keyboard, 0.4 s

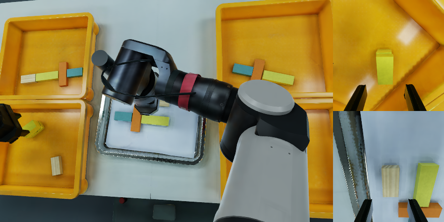R -145 665 159, 0 100 1, -11 1 -99, 47. L -574 639 79, 0 100 0, -58 0 81, 53. Camera 720, -15 97 17, 99 15 0

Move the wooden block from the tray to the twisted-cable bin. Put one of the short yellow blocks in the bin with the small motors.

R> a1 f22 L> d2 f22 s1
